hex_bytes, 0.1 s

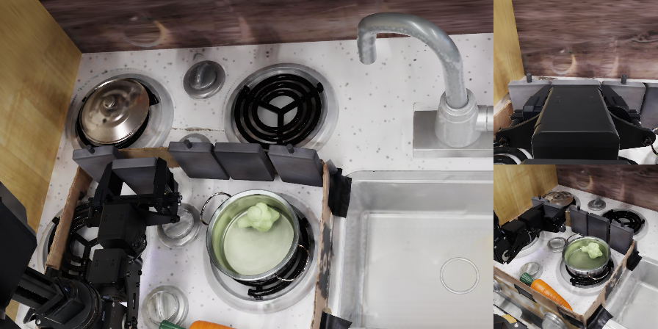R -288 643 323, 6 12 99, 100 0 -5, 48. Camera 705, -23 87 44, 97 26 0

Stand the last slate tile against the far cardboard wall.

7E280280F8008008003C3
